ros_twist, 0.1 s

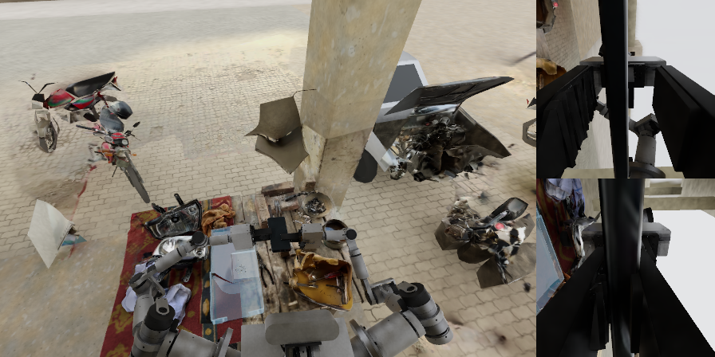R 376 -24 305, 4 100 -5, 2 5 100, 9. L 401 41 307, 4 -100 4, 1 4 100, 37. Camera -122 73 1206, 70 -4 -72, -7 -100 -1

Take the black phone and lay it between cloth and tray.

right_twist: {linear: {x: 0.000, y: 0.000, z: 0.000}, angular: {x: 0.00, y: 0.00, z: 0.00}}
right_gripper: {position: 0.000}
left_twist: {linear: {x: 0.002, y: -0.040, z: 0.001}, angular: {x: 0.00, y: 0.00, z: 0.00}}
left_gripper: {position: 0.036}
